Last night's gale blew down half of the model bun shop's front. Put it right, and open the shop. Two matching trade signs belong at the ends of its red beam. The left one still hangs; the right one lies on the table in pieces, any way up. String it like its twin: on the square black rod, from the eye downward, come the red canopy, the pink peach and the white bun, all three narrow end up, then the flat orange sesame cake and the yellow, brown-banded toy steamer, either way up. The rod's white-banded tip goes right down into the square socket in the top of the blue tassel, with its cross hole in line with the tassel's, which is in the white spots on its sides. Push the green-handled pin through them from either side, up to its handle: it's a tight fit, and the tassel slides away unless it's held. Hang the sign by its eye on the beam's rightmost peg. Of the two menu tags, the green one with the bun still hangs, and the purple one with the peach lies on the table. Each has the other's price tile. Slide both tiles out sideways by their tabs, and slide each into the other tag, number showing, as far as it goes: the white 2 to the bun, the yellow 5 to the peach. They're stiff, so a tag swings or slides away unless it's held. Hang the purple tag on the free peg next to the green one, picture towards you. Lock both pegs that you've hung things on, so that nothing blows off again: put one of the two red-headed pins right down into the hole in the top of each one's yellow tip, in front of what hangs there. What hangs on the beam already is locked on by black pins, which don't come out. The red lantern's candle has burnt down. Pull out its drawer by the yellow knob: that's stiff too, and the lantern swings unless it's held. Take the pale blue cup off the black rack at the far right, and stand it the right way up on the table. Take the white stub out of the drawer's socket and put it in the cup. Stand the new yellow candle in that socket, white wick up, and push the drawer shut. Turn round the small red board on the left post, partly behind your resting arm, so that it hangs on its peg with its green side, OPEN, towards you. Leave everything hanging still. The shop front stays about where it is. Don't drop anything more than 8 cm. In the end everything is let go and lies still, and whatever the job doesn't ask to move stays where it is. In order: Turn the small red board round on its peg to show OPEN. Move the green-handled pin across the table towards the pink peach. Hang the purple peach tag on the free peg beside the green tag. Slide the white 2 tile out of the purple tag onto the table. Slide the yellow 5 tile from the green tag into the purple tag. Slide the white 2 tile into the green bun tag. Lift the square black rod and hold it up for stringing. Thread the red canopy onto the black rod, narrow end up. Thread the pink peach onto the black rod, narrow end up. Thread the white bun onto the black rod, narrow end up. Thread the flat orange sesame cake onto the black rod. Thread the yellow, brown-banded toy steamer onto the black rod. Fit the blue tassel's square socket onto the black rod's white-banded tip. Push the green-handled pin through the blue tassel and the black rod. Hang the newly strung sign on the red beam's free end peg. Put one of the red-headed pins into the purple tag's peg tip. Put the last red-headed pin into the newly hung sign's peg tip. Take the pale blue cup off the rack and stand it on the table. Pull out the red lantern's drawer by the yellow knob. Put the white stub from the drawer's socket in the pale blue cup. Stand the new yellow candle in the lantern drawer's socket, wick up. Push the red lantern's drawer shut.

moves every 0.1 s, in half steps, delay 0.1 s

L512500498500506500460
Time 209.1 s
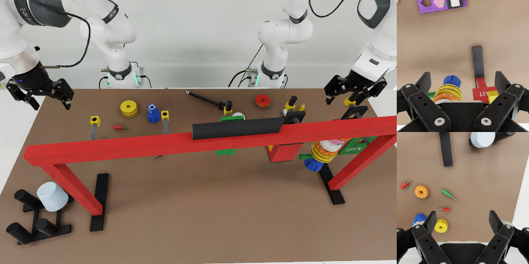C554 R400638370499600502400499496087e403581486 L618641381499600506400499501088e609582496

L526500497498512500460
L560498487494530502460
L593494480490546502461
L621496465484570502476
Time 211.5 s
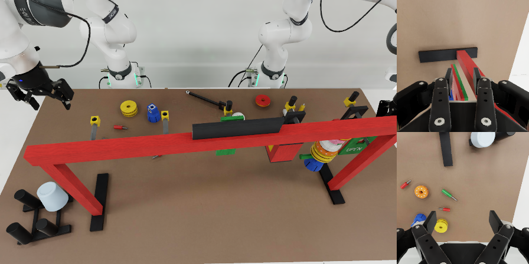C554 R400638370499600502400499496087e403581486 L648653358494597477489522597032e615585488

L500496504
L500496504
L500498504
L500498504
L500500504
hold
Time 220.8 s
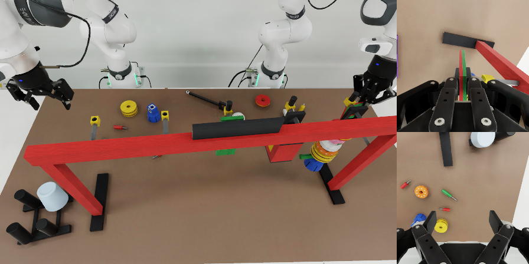C554 R400638370499600502400499496087e403581486 L635644382495596474457522588011e608580516

L474456567511364526490
L479470551511360526490
L483482542511358526490
L485490528509356526490
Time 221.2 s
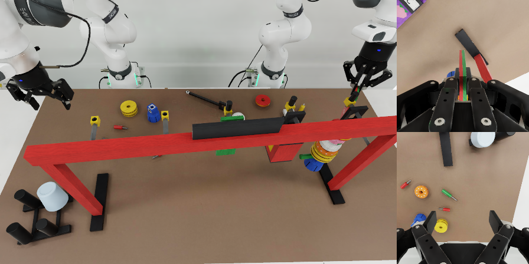C554 R400638370499600502400499496087e403581486 L630638391499597476409509541011e603580524

L486496520507356526490
L486500512505356524490
L486504506505356524490
L486512496503356524490
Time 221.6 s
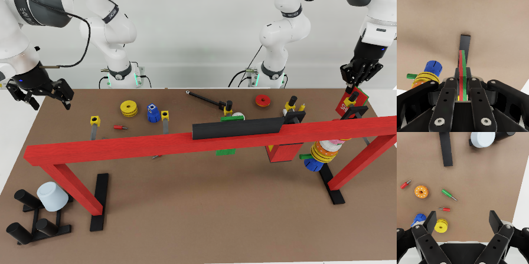C554 R400638370499600502400499496087e403581486 L627638392503598478408494460011e599580524

L488518486503356524490
L491530468501358522490
L491542450501360522490
L498548430500376520490
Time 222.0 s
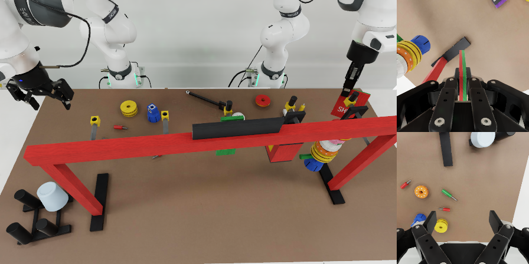C554 R400638370499600502400499496087e403581486 L624641391506598481452486413011e596581521

L500550412498392518490
L506536408500422514490
L510522410500448510490
L512506420500470508490
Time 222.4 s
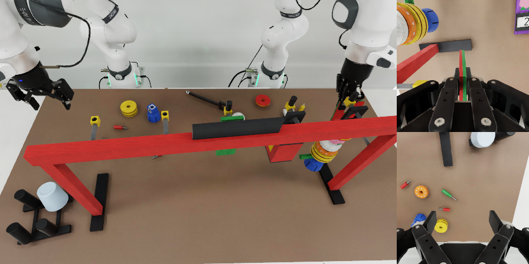C554 R400638370499600502400499496087e403581486 L623649383509598483502483401011e598580514

L512496428500482506490
L509492442502490504490
L507490452502494504490
L507492464502494504490
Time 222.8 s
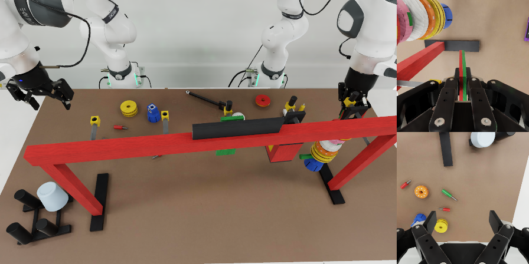C554 R400638370499600502400499496087e403581486 L624650376509598483510482402011e602580507

L507494474502494504490
L506494480504494502490
L506494482504494502490
L504494482504496502490
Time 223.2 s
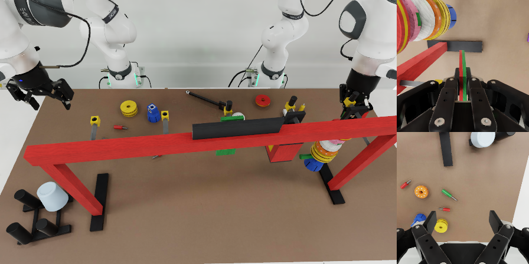C554 R400638370499600502400499496087e403581486 L624649374508598483510482402011e603580505

L504496482504496502490
L504496484
L502496486
L500496490
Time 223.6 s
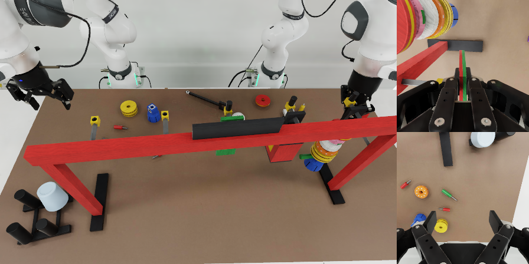C554 R400638370499600502400499496087e403581486 L624649373508598484512483402011e604581503

L498496496
L498496502
L498498506
L498498506
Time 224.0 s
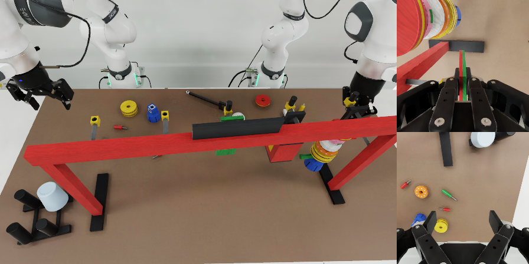C554 R400638370499600502400499496087e403581486 L625649371507599485512484402011e606581501

L500500506
L500500506
L500500506
L500500506
L500500506
L500500506
R504516504498494498460 L500500502
R506530510496488496460 L500498496
R515568522490474490460 L502498492
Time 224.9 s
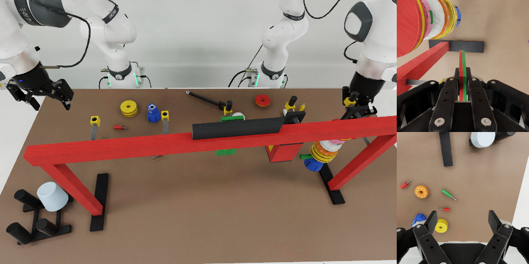C554 R400639369499600502400499496076e403581486 L624649371508599485512484402011e605581501

R523600539486462484473 L502498490
R535636561481448478489 L502498486
R538658581475440475495 L500498482
R540670593471436475500 L501498478
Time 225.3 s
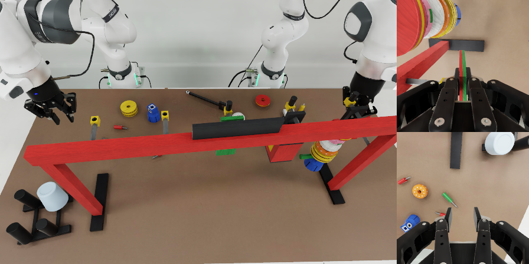C554 R403657371508600495404506472039e403580492 L625649371509598485512484402011e605581501

R542676599467434477500 L501498476
R542674599464434479500 L499500472
R544672595460436481500 L499502470
R538654585462442483500 L499504468
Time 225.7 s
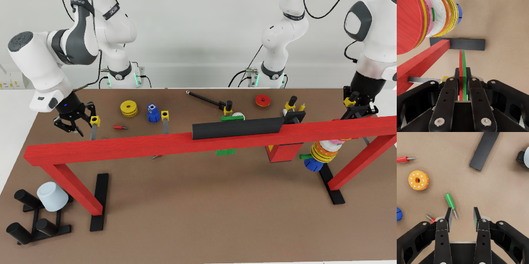C554 R409682380521597486418509443039e403579500 L625648371509598485512483402011e606581501

R534638577464448487500 L499506466
R525598559472460491500 L499506466
R517568542478470495500 L499506468
R511536522486482498500 L499504472
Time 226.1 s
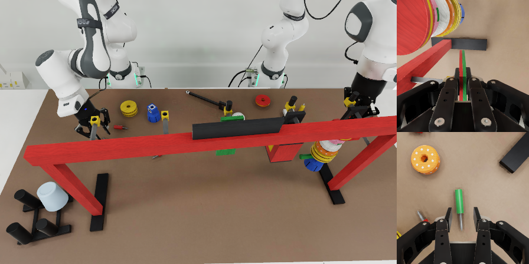C554 R414703390532592477436504423039e402579502 L625648369510598484512483402011e606581500

R506516508490490498500 L499504474
R502506502494496498500 L499504476
L499504478
L496504480
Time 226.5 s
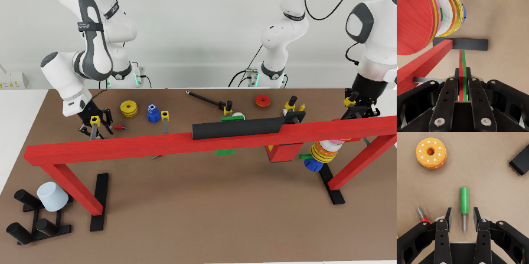C554 R415706392534591476440501420039e402579502 L625648368509598484512483402011e607581499

L498504482
L498504486
L500502492
hold
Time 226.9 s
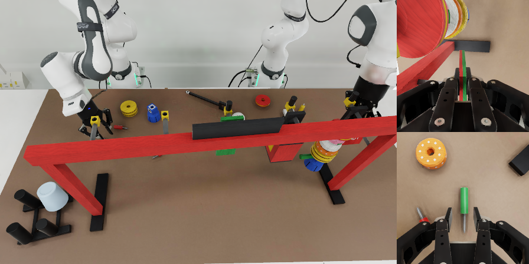C554 R415706392535590475440500420039e402579502 L625649366508598485512484402011e608582496

hold
L498498504
L498498506
L500498506
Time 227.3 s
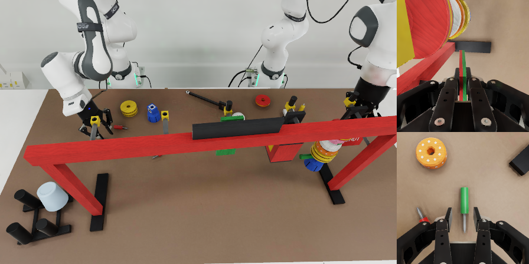C554 R415706392535590475440500420039e402579502 L625649365507599485512484402011e609582495

L502498506
L502498506
L502498506
L502498506
L502498506
R504508496 L502500500
R506516494 L502500494
R510534488 L502500488
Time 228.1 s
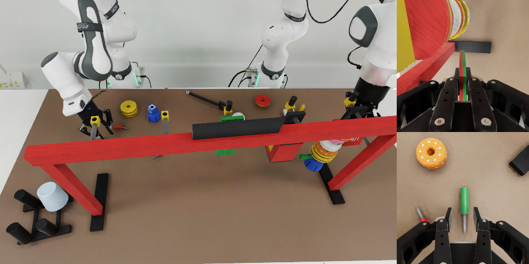C554 R415706392535590474440500420039e402579501 L625649365508599485512484402011e609582495

R512548484 L502500482
R512554482 L503500472
R512550480502502504500 L503502464
R509536478 L501504458
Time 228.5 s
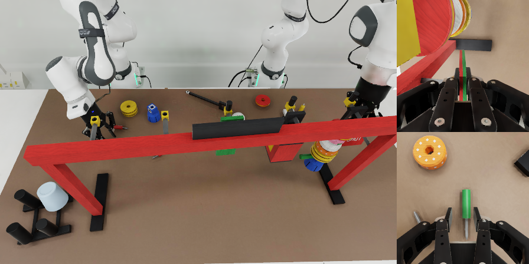C554 R417711391535590474440500420039e403579497 L626648365509598484512483402011e609582495

R509524478 L499508454
R506516480 L497510460
R504512484 L497510468
R504508486 L497508476
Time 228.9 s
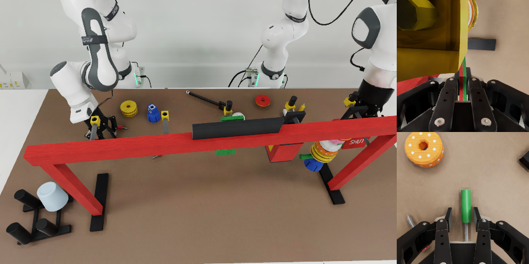C554 R417715390534590474439500421039e404580493 L626648362510598484512483402011e610583493

R504504486 L496506480
R506502486 L496510482
R506502486 L496514480
R506504488500498500460 L496524480
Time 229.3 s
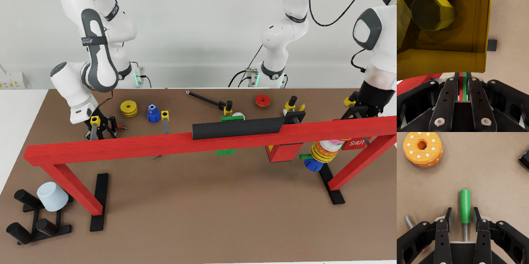C554 R417716390534590474439499420039e405580492 L626648361509598484512483402011e611583491

R504506490502498500460 L496530480
R502506494502500500463 L496528480
R500502498502500498481 L498526480
R500502502502500498483 L498522482
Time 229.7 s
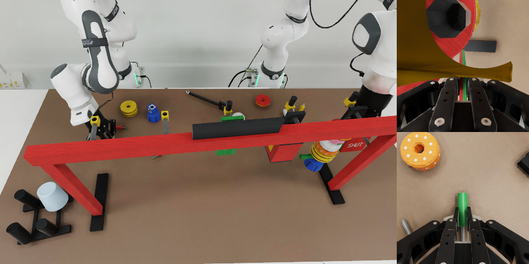C554 R418716388534590474440499420016e405580491 L626651360509599486512485402011e612584490

R500502506502500498483 L498518482
R500492506502500498483 L498514482
R498482506 L498512482
R504464508502498500490 L498510484496502502516
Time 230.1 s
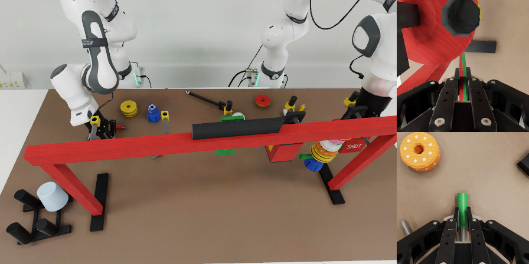C554 R418716388534590474440499420016e405580490 L626652360508599487512486402011e612584489

R508446508502494502490 L498510484496502502516
R534428515502482506490 L498510484496502502516
R559410525500470506490 L498510486496500502507
R599408538500452510490 L496500492
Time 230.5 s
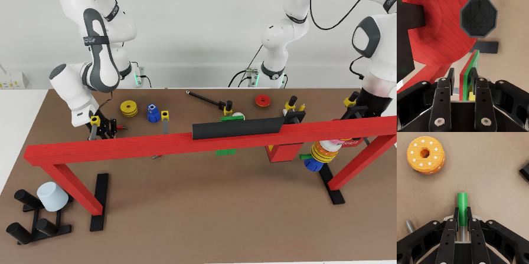C554 R421713388534591478445500416016e405580492 L626652359508599485512484402027e612584489

R625414551500438512490 L494490498
R647430558500426514490 L490470510
R657444558500420514490 L486452518
R661460558500414512490 L481436542502502500500
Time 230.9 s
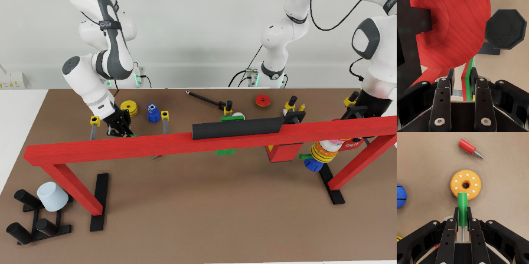C554 R441704393536593491475500403016e406579498 L626652358508598484512483402027e612584489

R657470554500410510490 L478426569504504500500
R653484548502408508490 L476430601506524498500
R653498540502406506490 L475432621506546496500
R653514534502406502490 L479456644510578492540
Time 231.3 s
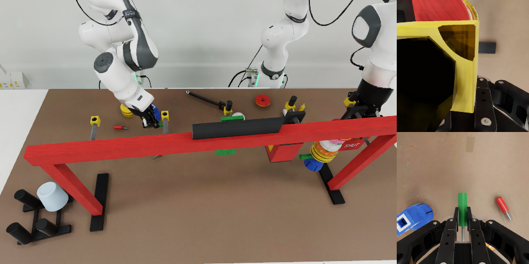C554 R468699404535593508520501402016e410580496 L623645362508599485506484401026e610583493

R655526530504408498490 L482482656514602488540
R643538523504414496490 L484508654516622486540
R634544519504420494490 L480524648518634486537
R602550510502436494490 L479538636518640488525
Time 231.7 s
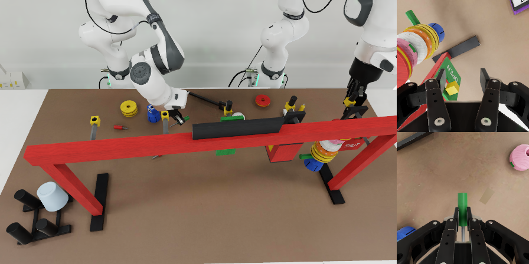C554 R493702411531591526561501421016e418583485 L621642378508599487455492411058e603580506

R574552504500450496490 L477544627518642490513
R538548495498468500490 L475550617516644492500
R512542492496482504490 L475552609514644496500
R496528490496490506490 L476554601512646498500
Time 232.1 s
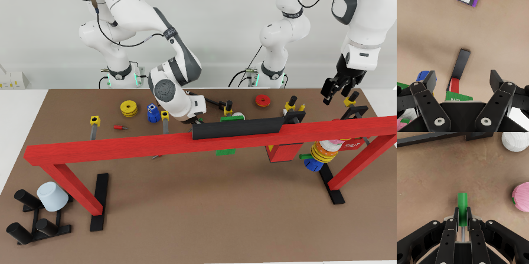C554 R506711414529589535578500437016e426589474 L619648393507599493407505464077e600580517

R490518488494494506490 L476556593512646500500
R490510488492494506490 L478560585510646500500
R488504488490496506490 L478562581508646502500
R488504488490496506490 L480566576508646502500
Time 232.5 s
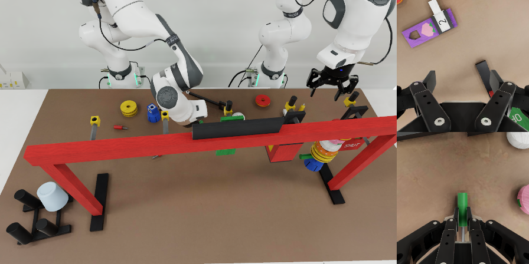C554 R506715414528588537579501438016e427591471 L616658404505600498408505539077e601580524

R488504488492496506490 L484568574506646502500
R488502490492496506490 L486570568506646502500
R488502490492496506490 L488572564506648504500
R488498490492496506518 L489574560506648506500
